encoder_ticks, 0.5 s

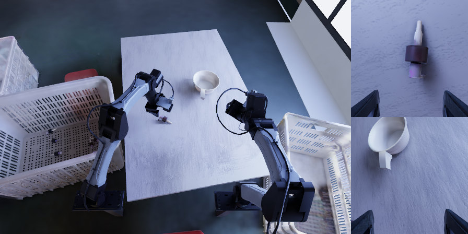R joints 0 67 54 -26 -6 29, 356 -295 636, 77 9 -63, -25 -87 -43, 65. L joints -25 142 135 -77 13 85, 440 60 496, 0 -25 -97, -93 35 -9, 61. Camera -160 -10 1344, 55 -2 -83, 0 -100 2
2044,2808,2663,1749,1984,2381,65,1760,3668,3585,1175,2196,3015,61

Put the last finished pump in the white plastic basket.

2044,2808,2663,1749,1984,2381,66,1757,3668,3590,1162,2221,3029,62
